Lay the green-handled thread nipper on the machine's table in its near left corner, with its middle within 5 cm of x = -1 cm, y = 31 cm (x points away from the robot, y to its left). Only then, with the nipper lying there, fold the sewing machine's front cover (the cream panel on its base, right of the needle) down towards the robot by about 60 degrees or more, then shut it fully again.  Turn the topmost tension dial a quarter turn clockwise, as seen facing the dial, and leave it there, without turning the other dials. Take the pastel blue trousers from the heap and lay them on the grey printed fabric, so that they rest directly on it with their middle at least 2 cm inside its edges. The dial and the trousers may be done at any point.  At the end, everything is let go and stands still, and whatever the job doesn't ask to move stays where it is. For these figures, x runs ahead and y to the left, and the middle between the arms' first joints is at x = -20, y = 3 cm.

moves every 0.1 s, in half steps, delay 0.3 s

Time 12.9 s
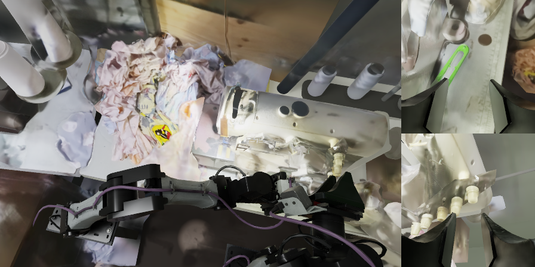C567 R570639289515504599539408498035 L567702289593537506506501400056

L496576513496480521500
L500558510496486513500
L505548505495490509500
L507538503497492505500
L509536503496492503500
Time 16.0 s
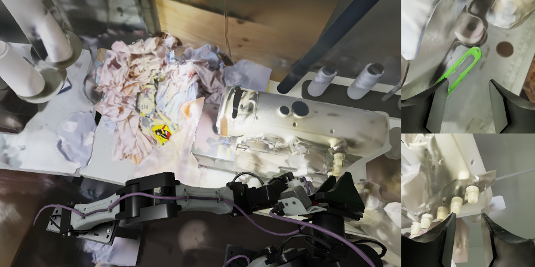C567 R570639289515504599539408498035 L570712292588543522523501403056

L458526442493508515500
L460526454493508517500
L462528466495506519500
L463510476495506519500
L462492478495506519500
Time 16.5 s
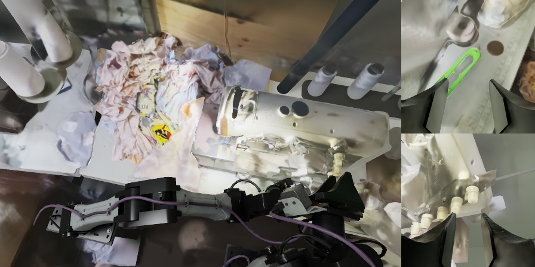C567 R570639289515504599539408498035 L570711287589540522523500403056

L460478480495510517500
L461462484496512513500
L464460494499520504500
L470456503501526496500
L477452506504528489500
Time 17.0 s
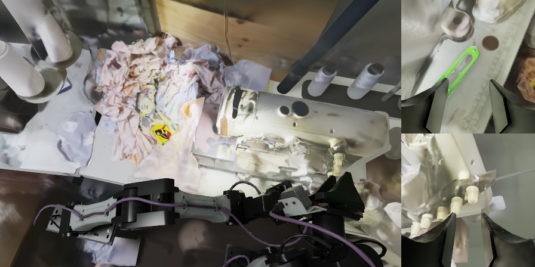C567 R570639289515504599539408498035 L567712285588543520522500402056

L482450515506528485500
L485446519507528483500
L486444523507526481500
L486444523509522482500
L489444518508516486500
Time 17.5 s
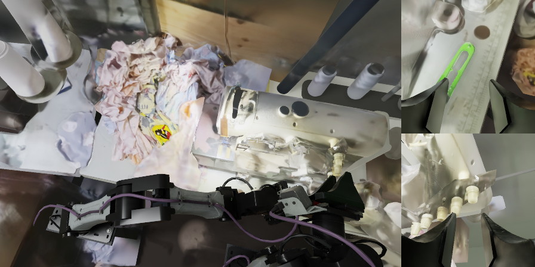C567 R570639289515504599539408498035 L564711284591540506507498400056

L492442512508512488500
L493442509507508491500
L493442509507506491500
L493442509507506491500
L497442509507504491500
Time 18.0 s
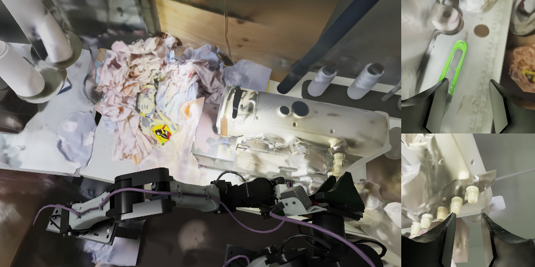C567 R570639289515504599539408498035 L563712286593538500501498400056

L503444508506502489500
L507450505504502489500
L504470499501502494500
L502492500
hold
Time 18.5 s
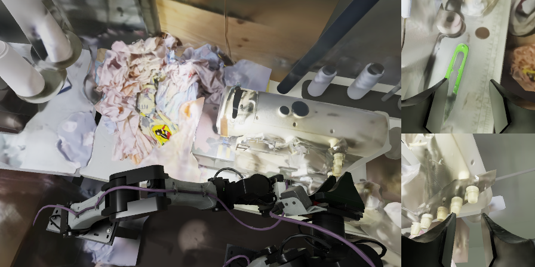C567 R570639289515504599539408498035 L562706287594535499499501400056

L502504502
L502504502
L502504502
L502504500
L502504500
L502504500
L502504500
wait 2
R502496514500500500495 L513518514500492500500
R505494528500500500495 L522528525500484500500
R507492529 L527532530500482500500
R518486523502508498500 L525544530500482500500
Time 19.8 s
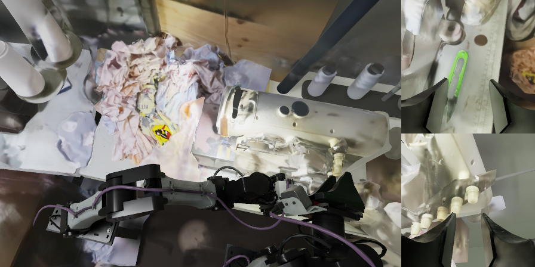C567 R569639290514504599539408498033 L562704287594534499498501400056

R523480518505512495500 L519546527500482502500
R522486521506510497500 L514540524498484500500
R521490525506504497500 L514534520498488500500
R500500500500500500500 L500500500500500500500
R500500500 L500500500
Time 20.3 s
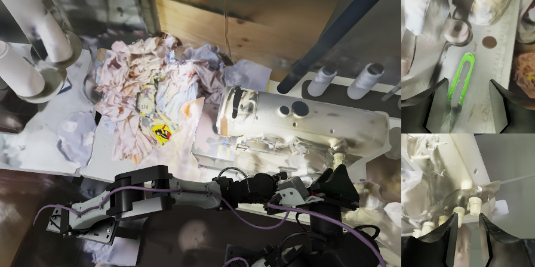C567 R569639294515507599541409500028 L566709290594534504504501400056

R495500493
R493500493
R493498495
R486496500502492498500
R486496500502494498500
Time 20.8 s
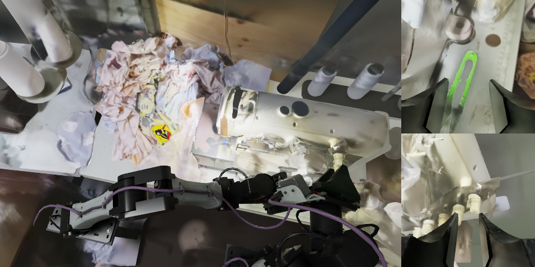C567 R570640293518508598542409500028 L566710290594535505505501400056

R488494500
R490494500
R492494499
R492494499
R494494499
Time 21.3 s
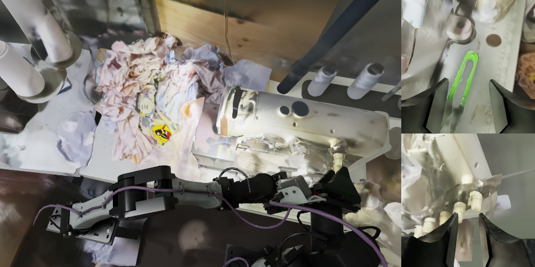C567 R570640293517508598542409501028 L566710291594535505505501400056

R496496499
hold
hold
hold
hold
